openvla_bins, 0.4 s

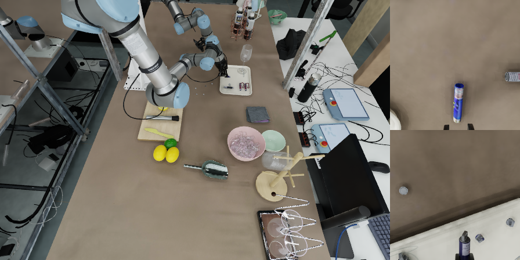R 217 -384 1429, 40 41 82, 32 -90 29, 12. L 145 -567 1546, 29 39 87, -50 -71 49, 24. Camera 1011, 0 -57 -82

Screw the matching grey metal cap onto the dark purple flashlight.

137 133 119 102 110 114 0 128 128 128 128 128 128 70
